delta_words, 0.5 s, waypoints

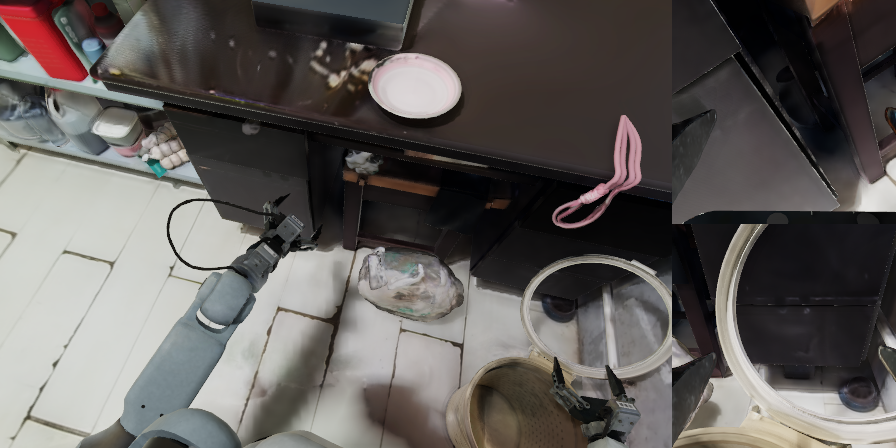R 511 813 117, 16 28 95, 99 -1 -16, 101. L -68 751 448, 44 33 84, 74 40 -54, 101. Camera 1195, 0 88 48, 100 0 0

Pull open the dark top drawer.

L left 134 up 81 away 18 tipaway 12 cw 5 tipleft 31
